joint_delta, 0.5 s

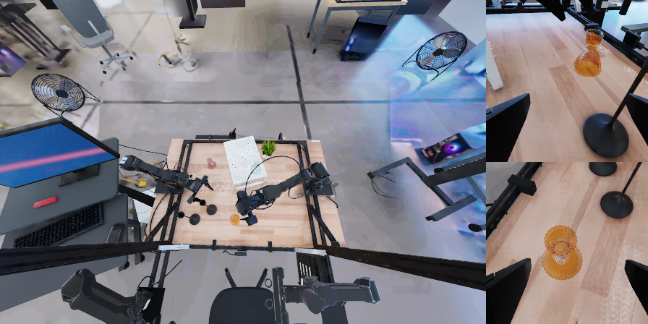R joints 22 111 80 -17 0 -1, -188 22 122, -25 63 -74, 93 38 0, 79. L joints -16 30 2 7 12 -1, -95 216 109, -41 -83 -38, -91 41 8, 80. Camera -313 -20 1010, 45 3 -89, 2 -100 -2

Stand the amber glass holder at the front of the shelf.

R521525504521504505500
